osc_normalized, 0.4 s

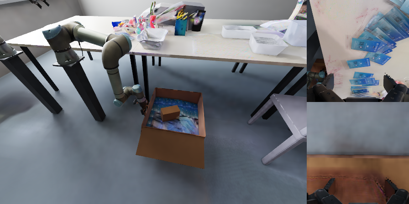R 5 -894 -502, -1 -23 -97, 100 -4 0, 87. L 416 93 274, 3 -57 -82, 100 6 0, 88. Camera -739 -1131 450, 68 15 -72, 20 -98 -2

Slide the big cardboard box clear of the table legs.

[0.003, -0.038, 0.032, 0.002, -0.002, 0.008, -1.00, 0.000, 0.000, 0.000, 0.000, 0.000, 0.000, -0.99]
